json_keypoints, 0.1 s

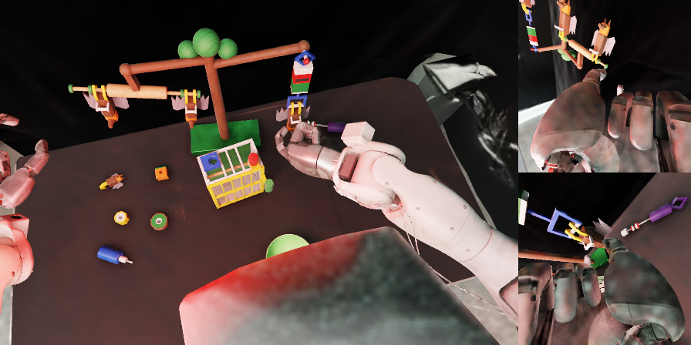R 507 -143 177, 94 -11 -31, -13 -99 -5, 42, tips -47 -71 200, -43 -119 199, -23 -78 100, -3 -80 92, 15 -86 82. L 543 345 322, 74 -55 -38, 66 54 51, 42, tips -46 76 196, -45 127 198, -19 78 98, 0 79 93, 19 85 82. Camera 190 34 806, 35 -10 -93, -27 -96 0
{"right": {"points": [393.6, -129.9, 214.6, 510.8, -112.5, 178.3, 502.8, -173.4, 175.5], "thumb": [-47.4, -71.4, 199.7], "index": [-42.6, -119.4, 199.0], "middle": [-22.8, -78.1, 100.2], "ring": [-2.8, -80.0, 92.2], "little": [15.1, -86.1, 81.6]}, "left": {"points": [454.2, 411.5, 367.3, 564.1, 362.3, 337.7, 522.9, 328.6, 305.7], "thumb": [-46.1, 76.4, 196.1], "index": [-45.1, 127.1, 197.5], "middle": [-19.0, 78.3, 98.3], "ring": [0.5, 79.3, 92.5], "little": [19.0, 85.3, 81.7]}}

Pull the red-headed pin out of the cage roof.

{"right": {"points": [390.8, -129.9, 214.7, 508.1, -111.3, 178.1, 499.6, -175.1, 175.3]}, "left": {"points": [454.2, 411.6, 367.2, 564.6, 362.9, 338.0, 522.4, 328.3, 305.4], "thumb": [-45.8, 77.0, 195.9], "index": [-44.9, 126.8, 197.5]}}
